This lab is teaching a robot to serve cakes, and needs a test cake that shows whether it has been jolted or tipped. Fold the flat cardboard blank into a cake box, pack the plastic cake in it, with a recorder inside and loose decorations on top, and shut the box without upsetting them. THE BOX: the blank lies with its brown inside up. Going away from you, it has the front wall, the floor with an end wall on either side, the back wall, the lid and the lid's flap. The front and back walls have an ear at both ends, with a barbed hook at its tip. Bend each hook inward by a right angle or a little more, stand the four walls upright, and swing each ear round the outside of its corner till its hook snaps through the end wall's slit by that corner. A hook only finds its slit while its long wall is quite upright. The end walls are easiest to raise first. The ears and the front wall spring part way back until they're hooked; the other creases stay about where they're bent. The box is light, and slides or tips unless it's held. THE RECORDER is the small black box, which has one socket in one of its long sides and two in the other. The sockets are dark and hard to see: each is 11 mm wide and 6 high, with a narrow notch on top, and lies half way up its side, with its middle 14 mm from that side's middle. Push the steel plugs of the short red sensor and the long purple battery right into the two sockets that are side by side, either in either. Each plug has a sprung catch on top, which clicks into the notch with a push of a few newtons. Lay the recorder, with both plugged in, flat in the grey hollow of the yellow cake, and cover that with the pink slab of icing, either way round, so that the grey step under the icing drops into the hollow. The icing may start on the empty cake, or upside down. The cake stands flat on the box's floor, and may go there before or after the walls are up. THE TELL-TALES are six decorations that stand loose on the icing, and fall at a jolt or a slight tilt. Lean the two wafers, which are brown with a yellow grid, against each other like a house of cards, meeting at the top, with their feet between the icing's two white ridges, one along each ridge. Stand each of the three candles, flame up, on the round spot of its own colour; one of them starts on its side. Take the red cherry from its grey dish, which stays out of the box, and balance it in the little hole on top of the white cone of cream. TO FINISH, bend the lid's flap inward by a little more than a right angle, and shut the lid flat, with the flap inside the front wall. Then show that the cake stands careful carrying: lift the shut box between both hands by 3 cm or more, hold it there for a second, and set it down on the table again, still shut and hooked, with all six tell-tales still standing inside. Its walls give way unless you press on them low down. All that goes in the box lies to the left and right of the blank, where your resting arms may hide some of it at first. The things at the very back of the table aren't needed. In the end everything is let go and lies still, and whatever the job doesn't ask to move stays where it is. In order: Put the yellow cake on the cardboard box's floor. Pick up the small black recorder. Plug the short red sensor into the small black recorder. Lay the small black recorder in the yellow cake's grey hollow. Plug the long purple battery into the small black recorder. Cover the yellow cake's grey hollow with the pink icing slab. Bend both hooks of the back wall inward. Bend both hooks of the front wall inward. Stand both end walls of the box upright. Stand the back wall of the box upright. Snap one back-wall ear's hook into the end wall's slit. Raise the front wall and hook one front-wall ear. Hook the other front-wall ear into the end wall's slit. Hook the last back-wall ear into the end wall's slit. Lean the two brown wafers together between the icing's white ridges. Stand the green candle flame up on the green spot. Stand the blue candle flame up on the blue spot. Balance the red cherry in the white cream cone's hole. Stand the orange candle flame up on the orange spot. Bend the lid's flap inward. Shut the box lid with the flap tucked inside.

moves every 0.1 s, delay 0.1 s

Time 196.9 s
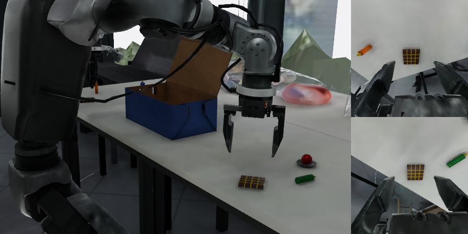C516 R535565439495600497597504474070e496507424 L435573579493600496520497402071e411513557

R502501496 L498500504
R502501496 L498500504
R502501496 L498499504
R502501496 L498500503
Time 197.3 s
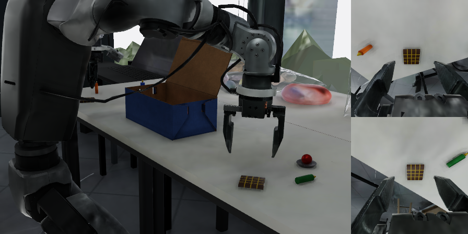C516 R535565439495600496597503474070e496507423 L435573579493600496521498402071e411513557

R502501496 L498500503
R501501496 L498500503
R501501497 L498500503
R501501497 L498500503
R501500497 L498500503
R501501497 L499500502
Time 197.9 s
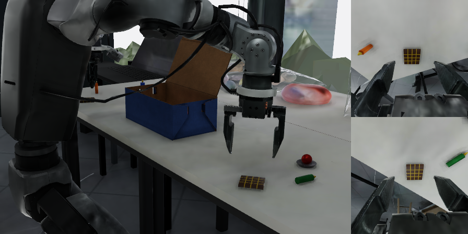C516 R535565438496600496597503474070e496507424 L435573580493600496521498402071e411513557

R501501497
R501500497
R501500497
R501501497
R501501497
R501500497
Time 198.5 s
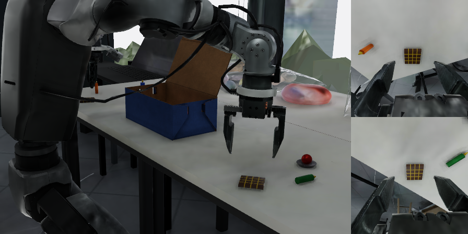C516 R535565438496600496597503474070e496507424 L435573580492600497521498402071e411513557

R501500497
R501501497
R501501497
R501500497
R501501497
R501501497
R502509496 L499509500
R502516495 L497516500
R502519494 L497519499
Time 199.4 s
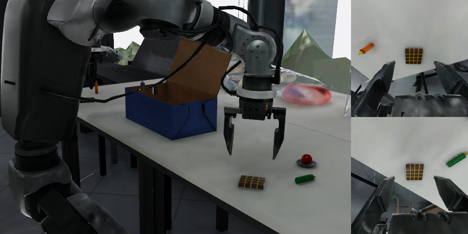C516 R535567438496600495597503475070e496508424 L434574580491600498521500402071e411514557

R502515496499501500500 L500514499
R502512496 L502512499
R502510497 L502510498
R501510496 L501510498
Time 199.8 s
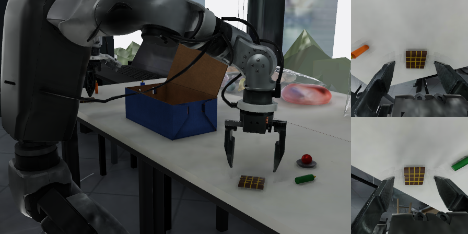C516 R536572437496600495597503474070e497510425 L433580581491600498521500402071e410517556

R501509497 L500509498
R500509497 L501509498
R501509497 L501508498
R500507497 L501507497
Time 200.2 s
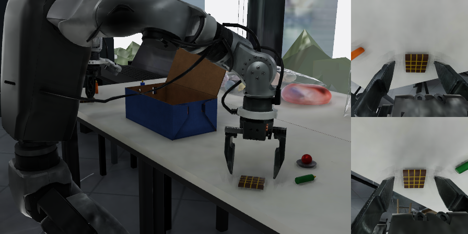C516 R536575437496600495597503474070e498512425 L433583581491600498521500402071e411519556

R501504497 L500504498
R500502497 L501502497
R500502497 L501501497
R500502498 L501501497
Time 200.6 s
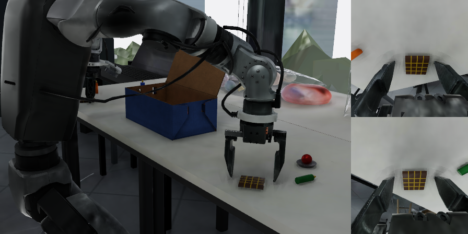C516 R536576437496600495597503474070e498512425 L433584581492600498521500402071e411519556

R500501498 L501501497
R500501497 L500501497
R500501497 L501501497
R500501497 L501501497
R500501497 L501501497
R500501497 L501501497
R500501497 L501501497
R500501498 L501501498
L500501498
L500501498
L500500498
L500501498
L500501498
hold
L500500498
L500500498
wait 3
R500500500500500500462 L500500499500499500460
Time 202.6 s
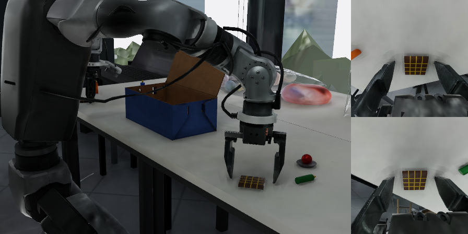C516 R536576436496600495596503474070e498513425 L433584580492600497522499402071e411519556

R501500500500500500462 L500500500500499500460
R500500500500500500476 L499500500500499500473
R500500500500500500491 L500500500500500500490
R500500500500500500491 L500501500500500500490
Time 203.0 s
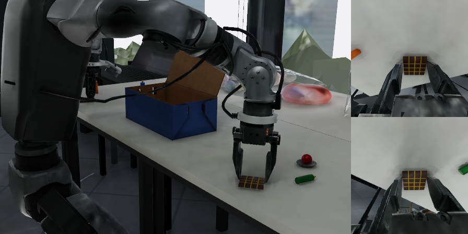C516 R536576436496600494596503473041e498513425 L433584580493600497522499402041e410519556

R500500500500500500491 L499501500500500500490
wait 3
L499500500
L499500500
L500501500
L499500500
L499500500
hold
R499491502501499500490 L501492498
R499482503 L502483497499501499490
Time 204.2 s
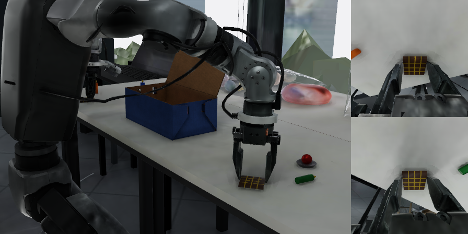C516 R536576436496600494596502473041e498512425 L433584580493600497522499403041e410519556

R494478515507494501490 L509479490497506494490
R491479523512491502490 L516480484495511489490
R487480534516488503490 L524482478494514486490
R486479540517487503490 L528481477494514485490
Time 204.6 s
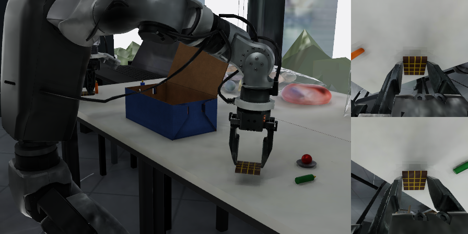C516 R534569440494600502598506480041e496509423 L435578578499600495516495401041e407515556

R489483532513490502490 L523485481495511488490
R489483532513491501490 L522485481495510488490
R488481534513491501490 L522484480496511488490
R487480535513491501490 L522483480496511488490
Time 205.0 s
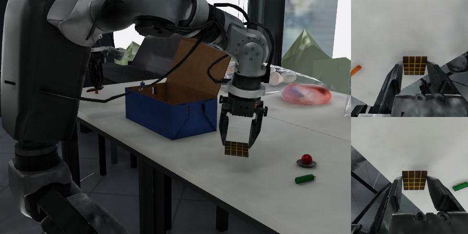C516 R529563450490598517599511492041e494506422 L443573571512599488501488401041e405512555

R486480536513490501490 L524482479496511489490
R485480537513490502490 L525482478496511489490
R485479538514490502490 L525481477496511488490
R485479539514491502490 L525482476495511488490
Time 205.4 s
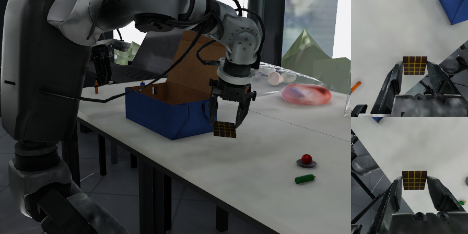C516 R524557461485594529599514505041e494504422 L451568564523596481487484402041e404511555

R484480540514490502490 L525481477495510488490
R483480541513490501490 L525481476495510488490
R489486528509494501490 L517486483497507492490
R489486528509494501490 L518486482497508492490
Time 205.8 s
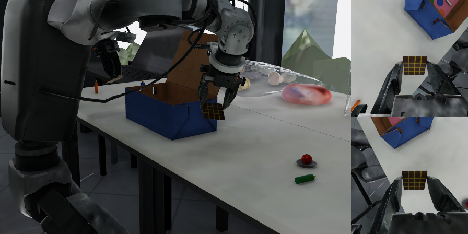C516 R519551472479589541597515517041e495504423 L459563557532591473474481405041e405511555

R487484532511492501490 L521485480496509490490
R485481538513491501490 L524483476495511489490
R483481540514490502490 L525483475495511488490
R483482540515490502490 L526482474496511488490
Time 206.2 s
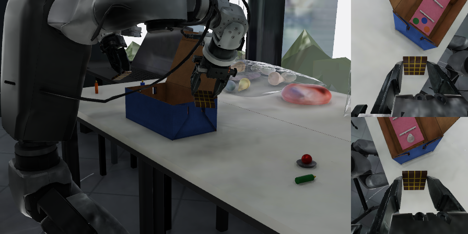C516 R515547482474583549595515526041e497506425 L466559551538586466463481409041e407512556

R484483537514491501490 L524484476496511489490
R484483538515490501490e510513512 L524484476496511488490
R483483540516489501490e511516515 L525485475495512487490
R487485534514491501490 L521488478496510489490
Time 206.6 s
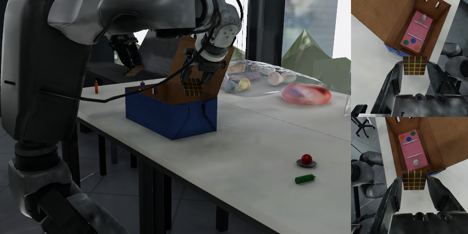C516 R509544494464574557591514539041e500509429 L475554542544578456449481416041e412516557

R490486533515491500490 L523488478496511487490
R488490536517490501490 L525490477496513486490
R491492527514492500490 L520491483497510489490
R493498524513493500490 L519493485498510488490
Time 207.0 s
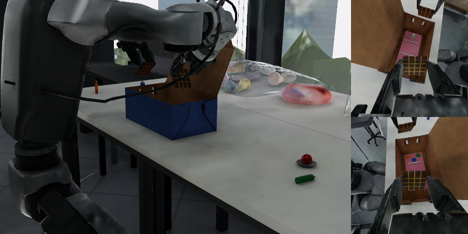C516 R504542505454562564585510552041e503515435 L483551533548568444435485426041e417521557

R492503525514492500490 L520495481496512487490
R491514523512493500490 L523501478495514484490
R495523515507496499490 L520507481496513485490
R496527510504498498490 L514515487498509489490
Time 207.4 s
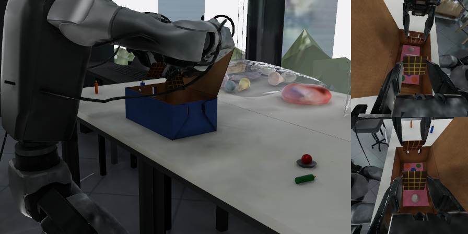C516 R501546512448553567581504559041e504522440 L491551526549557434424491436041e422526556

R496524509503499498490 L510518491500505494490
R497520507503499499490 L506518494501503497490
R498510506 L504510496501502497490
R500501504 L503509496
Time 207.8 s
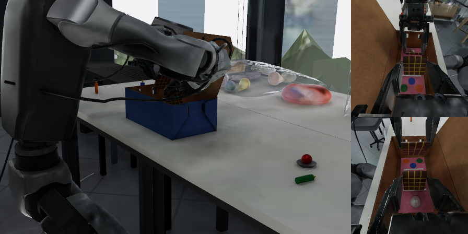C516 R500556514448552567580504559041e504527442 L494557523549553430420494440041e424532554

R499496503 L504509495
R498495503 L504509495
R498495503 L503508496
R497495503 L503506496
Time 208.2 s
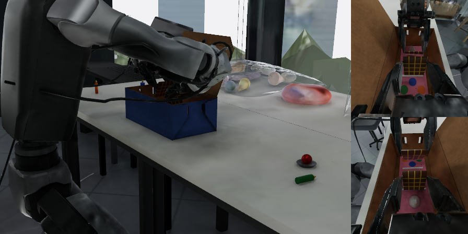C516 R500557514448553568581503559041e503528442 L494562523549552430420495440041e424534553

R497495503 L503505496
R497494503 L503505496
R497494503 L502506496
R497494503 L502503496
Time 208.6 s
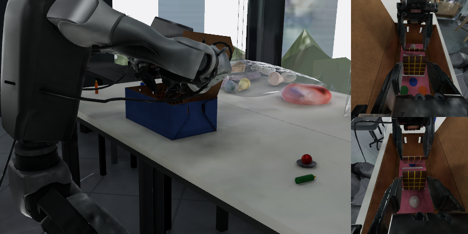C516 R500557514448553568581503559041e503528442 L495565522549552430420495440041e424535552

R497494503 L502499496
R497494502 L502497496
R498495503 L502497496
R499495502 L502497496
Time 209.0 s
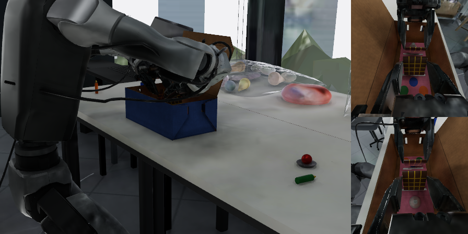C516 R500557514448552567580503560041e503528442 L495566522549553430420495440041e424536552

R500496502 L502497496
R500496502 L502497496
R500496502 L501497496
R500496502 L501497498
